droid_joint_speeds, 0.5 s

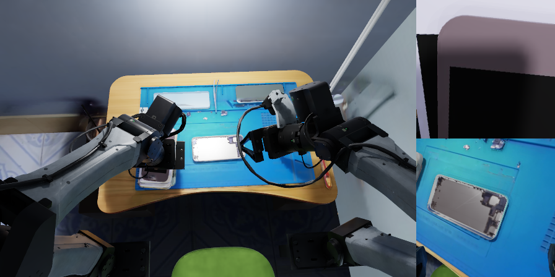R joints 23 71 42 -32 -20 11, 246 -104 97, 29 50 -82, 36 -85 -39, 98. L joints -32 87 47 -42 -6 -29, 234 146 27, 17 1 -99, -4 -100 -2, 98. Camera 5 38 737, 36 -3 -93, -5 -100 1

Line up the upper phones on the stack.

[0.00, 0.00, 0.00, 0.00, 0.00, 0.00, 0.00, 0.00, 0.02, -0.02, 0.04, 0.00, 0.00, 0.00]
